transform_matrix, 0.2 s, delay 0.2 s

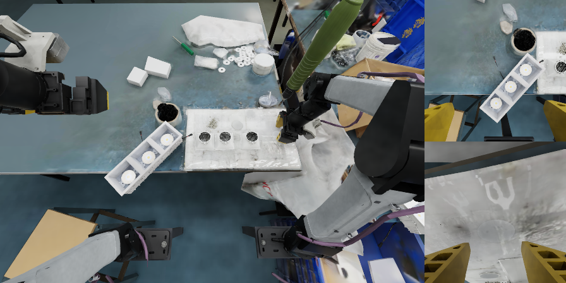R 360 -256 25, 4 28 -96, -98 17 1, 54. L 274 277 302, 46 2 -89, 2 -100 -1, 94. Camera 58 4 556, 44 -1 -90, -1 -100 0
right matrix: -0.171 -0.985 0.037 0.360 -0.944 0.174 0.279 -0.256 -0.281 0.012 -0.960 0.025; gripper: 0.054
left matrix: 0.886 0.017 0.463 0.274 0.010 -1.000 0.018 0.277 0.463 -0.011 -0.886 0.302; gripper: 0.094

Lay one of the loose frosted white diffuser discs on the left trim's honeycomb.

right matrix: -0.182 -0.982 0.043 0.358 -0.942 0.187 0.279 -0.262 -0.282 0.011 -0.959 0.017
